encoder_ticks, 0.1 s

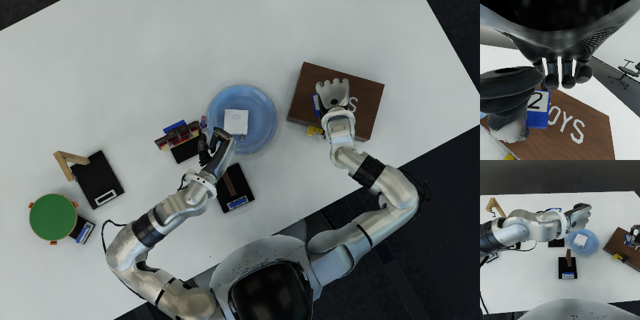R joints -22 -79 36 -18 -26 45 37, 302 -294 118, -1 0 -100, -93 36 0, 53, tips -12 -52 139, -9 -121 136, 5 -76 88, 19 -80 86, 30 -85 75. L joints -62 44 -52 -24 80 -27 -30, 330 -17 219, 87 10 -48, 5 -99 -11, 21, tips -1 79 134, -4 113 133, 7 79 84, 22 81 85, 36 82 77. Camera 183 -22 1339, 6 -3 -100, -40 -92 0
1798,1152,2458,1838,1753,2560,2467,53,-12,-52,139,-9,-121,136,5,-76,88,19,-80,86,30,-85,75,1341,2545,1461,1774,2955,1746,1704,21,-1,79,134,-4,113,133,7,79,84,22,81,85,36,82,77

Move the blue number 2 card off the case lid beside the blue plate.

1796,1123,2434,1837,1780,2477,2454,10,-13,-52,139,-9,-121,136,5,-76,88,19,-80,86,30,-85,75,1341,2545,1461,1774,2955,1746,1704,24,-1,80,133,-3,113,133,7,79,84,22,81,85,36,82,77
